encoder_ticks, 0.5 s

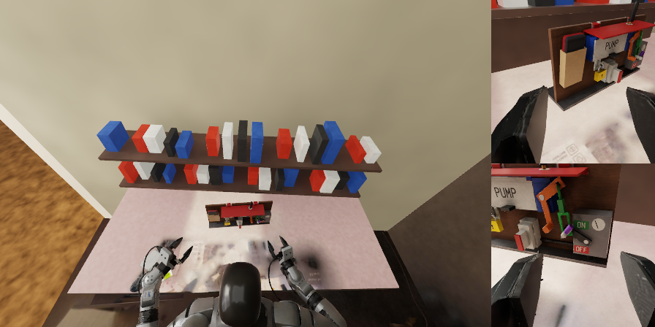R joints 2 -66 24 -31 54 -16 -13, 294 -140 122, 90 43 -5, 43 -90 -2, 59. L joints 35 55 52 -23 -67 12 -43, 235 264 179, 86 -51 -4, -51 -86 1, 59. Camera -69 12 1021, 70 1 -72, 4 -100 3
2068,1291,2321,1691,2657,1866,1898,59,2448,2669,2640,1789,1284,2189,1553,59

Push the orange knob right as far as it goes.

2336,1117,2131,1763,2839,1650,2154,60,2448,2669,2640,1789,1284,2189,1553,60
